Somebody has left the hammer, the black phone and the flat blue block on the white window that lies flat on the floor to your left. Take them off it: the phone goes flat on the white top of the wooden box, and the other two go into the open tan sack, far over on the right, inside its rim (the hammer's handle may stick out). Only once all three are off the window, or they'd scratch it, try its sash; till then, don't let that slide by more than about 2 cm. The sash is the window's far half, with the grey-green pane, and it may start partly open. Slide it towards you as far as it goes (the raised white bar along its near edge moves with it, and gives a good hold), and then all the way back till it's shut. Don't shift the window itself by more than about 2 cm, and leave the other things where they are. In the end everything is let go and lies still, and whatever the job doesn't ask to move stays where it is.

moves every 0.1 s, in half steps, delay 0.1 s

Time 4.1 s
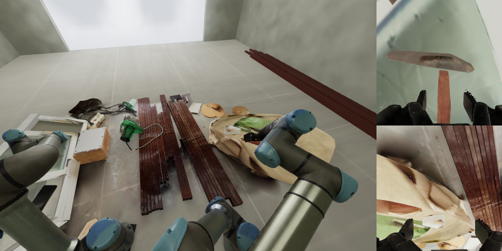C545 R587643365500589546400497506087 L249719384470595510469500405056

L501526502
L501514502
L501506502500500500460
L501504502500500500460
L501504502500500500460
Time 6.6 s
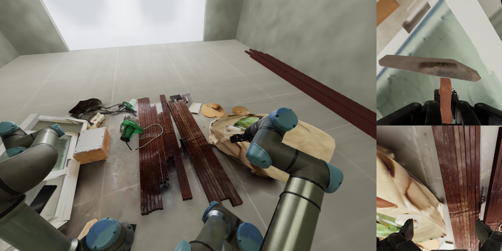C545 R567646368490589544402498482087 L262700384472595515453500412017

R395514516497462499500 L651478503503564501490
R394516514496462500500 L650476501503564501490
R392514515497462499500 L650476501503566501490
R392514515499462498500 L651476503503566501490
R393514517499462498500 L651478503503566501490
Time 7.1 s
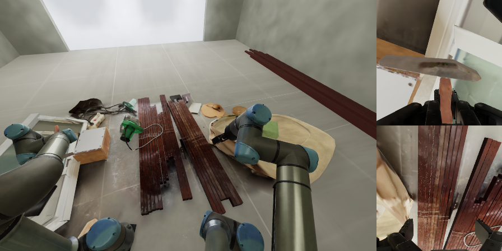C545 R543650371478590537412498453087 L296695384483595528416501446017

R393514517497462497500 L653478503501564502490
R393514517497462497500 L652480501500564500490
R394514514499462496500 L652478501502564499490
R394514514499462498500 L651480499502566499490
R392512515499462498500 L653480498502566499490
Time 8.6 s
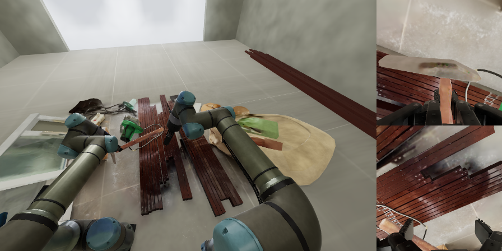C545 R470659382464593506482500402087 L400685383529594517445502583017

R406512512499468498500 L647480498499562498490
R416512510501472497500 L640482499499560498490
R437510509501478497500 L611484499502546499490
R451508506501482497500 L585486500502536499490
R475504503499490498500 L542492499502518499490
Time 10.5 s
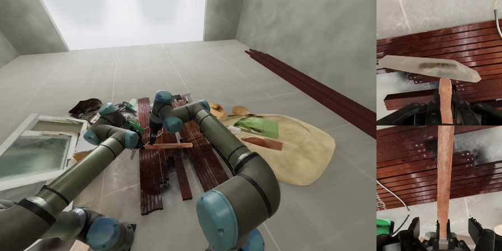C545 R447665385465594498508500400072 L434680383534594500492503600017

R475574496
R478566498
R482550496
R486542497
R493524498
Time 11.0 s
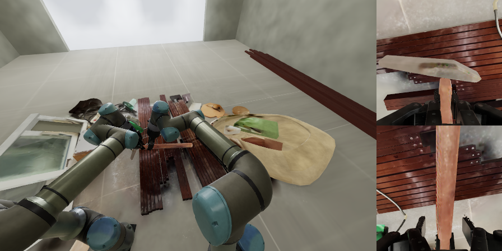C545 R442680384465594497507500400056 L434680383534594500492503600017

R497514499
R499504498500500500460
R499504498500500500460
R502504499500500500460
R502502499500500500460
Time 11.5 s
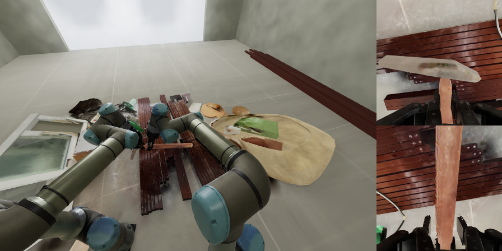C545 R441682384465594497507500400033 L434680383534594500492503600017

R502502499500500500475
R502500499500500500476
R502500499500500500476
R502500499499500498476 L500500500500500500540
L500498500500500500540
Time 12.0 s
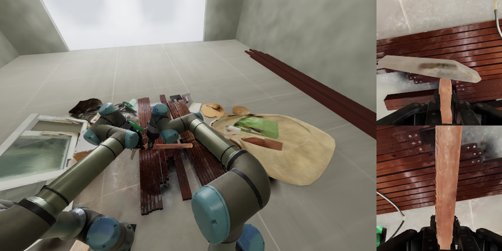C545 R441683384465594497507500400024 L434680383534594500492503600017

L500498500500500500540
R496498501 L500498500500500500540
R496498501 L491478499500500500540
L485458499500500500537
L464430494500502500525
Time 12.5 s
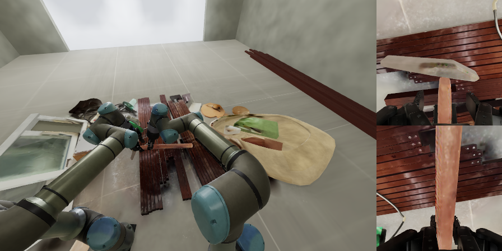C545 R441683384466594497507500400024 L433678383534594500492503600069

L452418490500504500513
R526500505 L419440471500510500500
R549500511 L398476455500516500500
R591498521 L382510442500522500500
R610498525 L382518442500522500500
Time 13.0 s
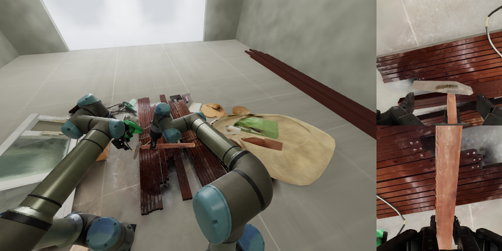C545 R447683385466594497507499400024 L417666377534594498500502600088

R633498531 L383524439500522500500
R638498532 L381524440500522500500
R643496534 L383526439500522500500
R642498532501502502490 L381524440500522500500
R642498532 L382524442500522500500
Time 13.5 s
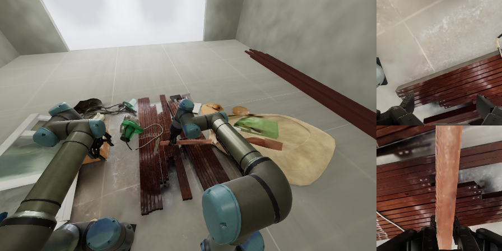C545 R476682392466594497507500400024 L390671364533594493518502598088

R642498532 L382524442500522500500
R640498533 L382524442500522500500
R640498533 L381524440500522500500
R640498533 L382524442500522500500
R642498532 L382524442500522500500
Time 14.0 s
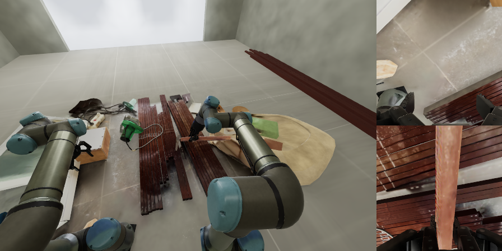C545 R508682400465594497506500400024 L363676350531594487535501594088

R643496534 L382522442500522500500
R643498534 L381522440499522498500
R641500535 L384524441499522498500
R642502532 L382524442499522498500
R642504532 L382524442502524499500
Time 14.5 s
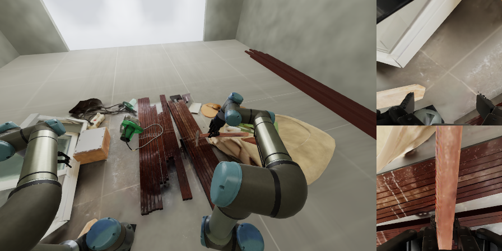C545 R537682407465594498506500400024 L338680338529594483549501587088

R642506530 L380522442502524499500
R642508530500502500490 L382524442500522500500
R643510530 L382524442500522500500
R643514530 L382524442500522500500
R643514528 L380524442502522499500
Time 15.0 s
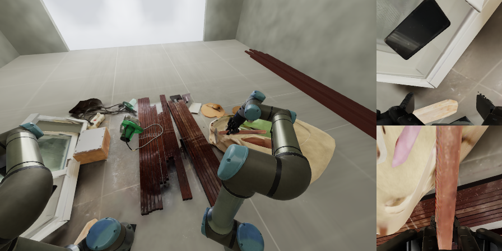C545 R570683414465594498505500400024 L311685325526594478564500577088

R642518526 L380524442500522500500
R642518526 L382524442500522500500
R642522526 L382524442500522500500
R642522526 L382524442500522500500
R641524524 L380526442499522498500
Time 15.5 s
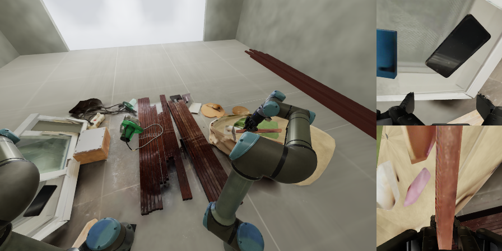C545 R605687421465594498505500400024 L281691310521594474578500563088

R641524524 L380526442499522498500
R641524524502502499490 L390540447501520497500
R641524524 L403550451502518499500
R636524522 L424566462500512500500
R627522521 L439572469500508500500
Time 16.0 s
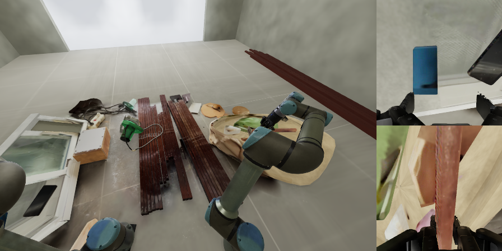C545 R637693427465594499504501400024 L256699298518594472587499550088

R600518516 L461570481
R577514512 L474560486
R541508506 L487536494
R520504501 L497518497
L500506500
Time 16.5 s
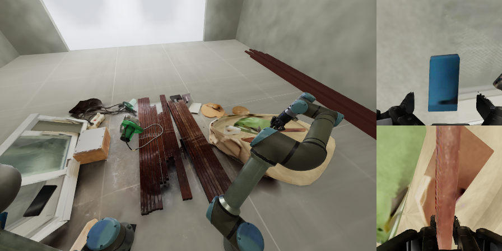C545 R655696430465594499504501400024 L249711294517594471588499548088

hold
hold
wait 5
R511518500 L501512502
R524538502 L501524502
R544572505 L501538504
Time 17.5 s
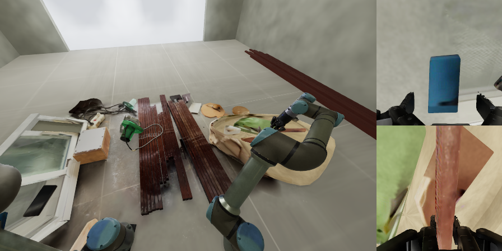C545 R657697430465594499504501400024 L249713294517594471588499548088

R553590506 L501544504
R549600505 L501546504
R536596504 L501544502
R516584503 L501536502
R507574502 L501532502
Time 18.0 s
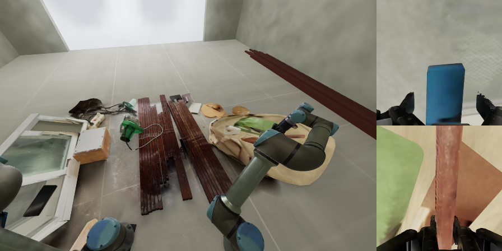C545 R666717431465594499504501400024 L249722295517594471588499548088

R500554500 L501524502
R500544500 L501522502
R500524500 L501514502
R500512500 L501508502
R500504500498500501528 L500502500500502500460
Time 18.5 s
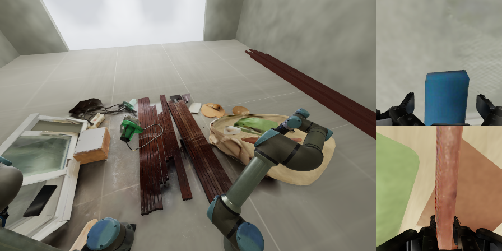C545 R667727431465594499504501400024 L249727295517594471588499548088

R500504500498500501528 L500502500500502500460
R501502502500500500528 L500502500500502500460
R498502501500500500520 L501500502500500500460
R498500501500500500508 L501500502500500500460
L500500500500500500460
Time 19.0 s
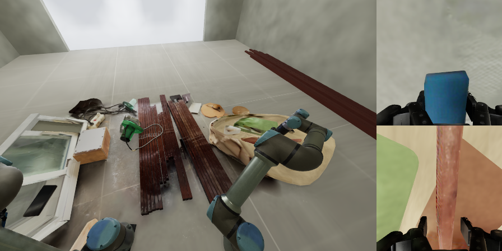C545 R667728431465594499504500400052 L249728295517594471588499547057

L500500500500500500460
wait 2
R500474500 L500478500
R500450500 L500458500
R491410499 L510424505
R480390499 L519406512501496502490
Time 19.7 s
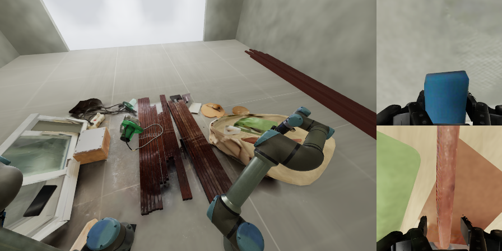C545 R667724431465594499505500400051 L249725295517594471588498547057

R454374496 L555410528501490502490
R436374494 L579426541501484502490
R411386491500500500536 L607454552500480500490
R401400486500500500536 L610468553500480500490
R381426478500500500536 L617480555500480500490
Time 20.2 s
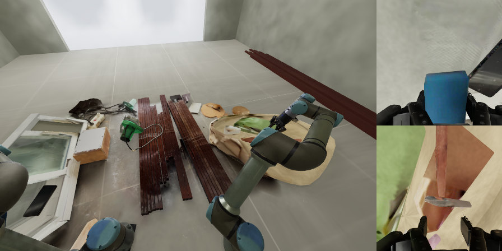C545 R656697430465594499505500400052 L262708301519594472584499554057

R372444473500500500524 L615480555500480500490
R360468469500498500511 L617480555500478500490
R360476469 L615480555500478500490
R358484468 L617478555500478500490
R360482469 L615480555500480500490
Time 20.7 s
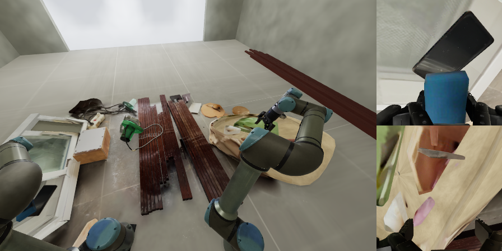C545 R624684424465594498505500400087 L291703315524594476572499569057

R358484468 L615480555500480500490
R360482467 L615480555500480500490
R358484468 L617480555500478500490
R360484467 L617482555500478500490
R358484468 L615482555498480501490
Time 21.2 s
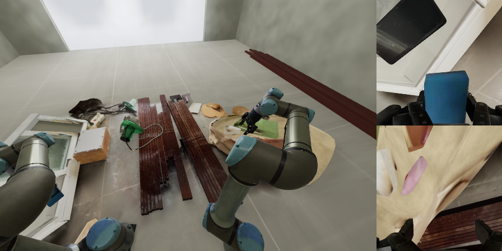C545 R591680416466594498505500400087 L318699328528594480560499580057

R360484467 L615480555498480501490
R360484467 L617480555500480500490
R360484467 L617480555500478500490
R360484467 L615482555500478500490
R360484467498498501500 L613482556501478502490
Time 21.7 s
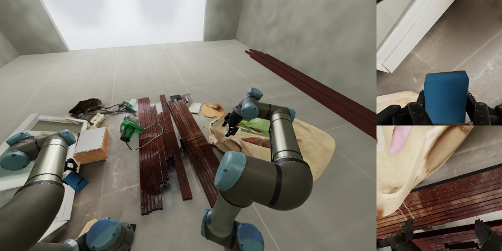C545 R559676409466594499505500400087 L344695341531594484546500589057

R360484467 L615482555501480502490
R358484468 L615480555500480500490
R358486468 L615480555500480500490
R360486467 L615482555500478500490
R360486467 L615482557500480500490
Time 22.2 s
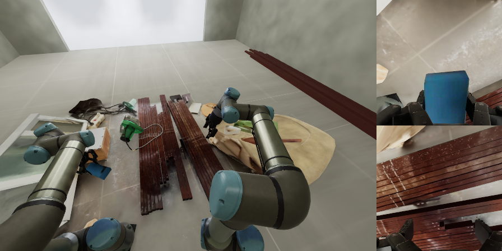C545 R530672403465594498506500400087 L368691352532594489532500595057

R360484467 L615482555500480500490
R360484467 L615482555502480499490
R360482467 L615482555500478500490
R360484469500498500500 L615482555500478500490
R358486470 L615480555500478500490
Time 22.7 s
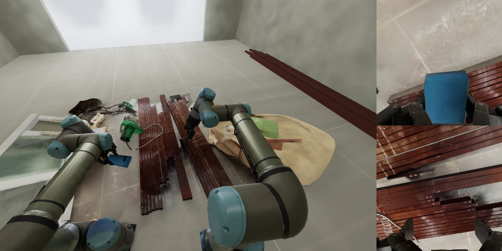C545 R498668395465594498506500400087 L394687365534594495516500599057

R358486470 L615480555502480499490
R360486469 L615480555500480500490
R367486471 L607482552500482500490
R374486472 L597482549500482500490
R400492478 L574488538500486500490
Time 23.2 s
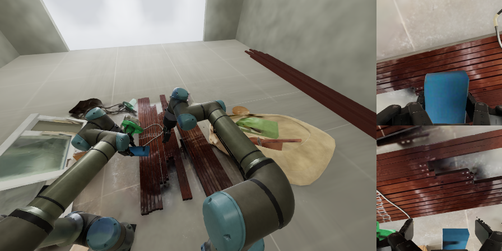C545 R463664387465594498507500400087 L423683378534594500498500600057

R423494484 L559490531500488500490
R461500493 L530494517
R484500497 L514496508
hold
hold
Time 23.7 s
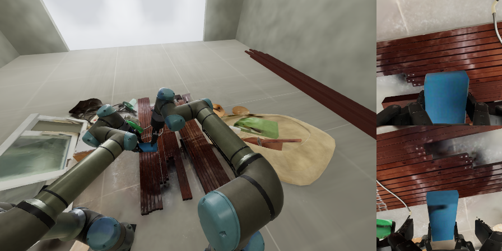C545 R450662385465594498507500400087 L432682383534594502492501600057

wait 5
R494520500
R487538499500498500500
R476562498
R471570496
R471572496
R475564496500498500500
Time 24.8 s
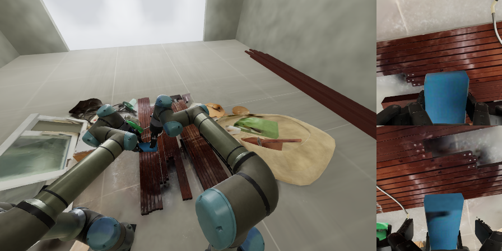C545 R447672385465594497508500400087 L432682383534594502492500600057

R480550497
R484540497
R490520497
R495510498
R497502499500500500460
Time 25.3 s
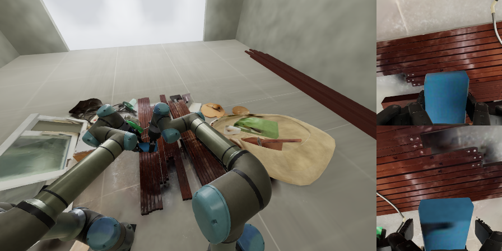C545 R443683384465594497509500400087 L432681383534594502492500600057

R497502499500500500460
R499502498500500500460
R499502498500500500460
R500500500500500500460
R500500500500500500460
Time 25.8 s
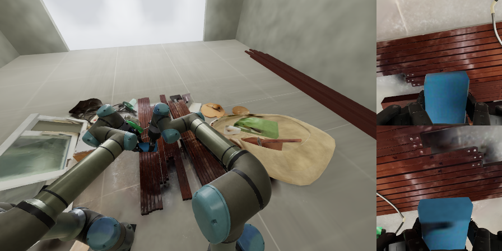C545 R443683384465594497509500400063 L432681383534594502492500600057

R500500500500500500460
L500500500500500500532
L500498500500500500532
L500498500500500500532
L499496498500500500524
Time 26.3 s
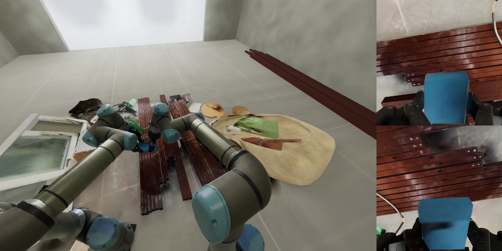C545 R443683384465594497509500400063 L432681383534594502492500600070

L491478499500500500512
L482456498
L459430494500498500500
L445416489500494500500
R526500505 L413448473501480502500
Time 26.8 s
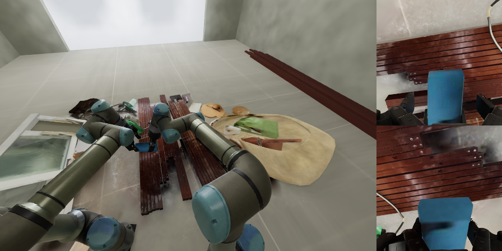C545 R443683384465594497509500400063 L428672382534594502491501600088

R551500511 L391488460500470504500
R594498523 L374528449498462507500
R617496529500502500490 L377532450498462505500
R639496534 L378538447498462505500
R643496534 L376536448498462505500
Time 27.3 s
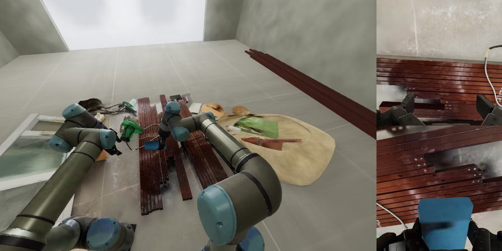C545 R460683388466594497508500400063 L403672373530595510467501595088

R646496535500502500490 L376536448498462505500
R647496534 L376536448498460505500
R647496534 L376536448498462505500
R647496534500502500490 L376536448498462505500
R646496535 L376538448497462503500
